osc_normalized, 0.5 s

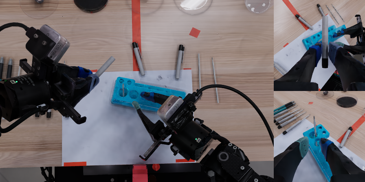R 220 -2 102, 62 71 -33, 72 -69 -12, 17. L 250 77 184, 30 -70 -65, -62 -66 43, 9. Camera 157 8 698, 13 -1 -99, -3 -100 0

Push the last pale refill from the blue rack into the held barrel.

[0.069, 0.089, -0.024, -0.015, -0.012, 0.000, 0.65, 0.000, 0.000, 0.000, 0.000, 0.000, 0.000, 1.00]
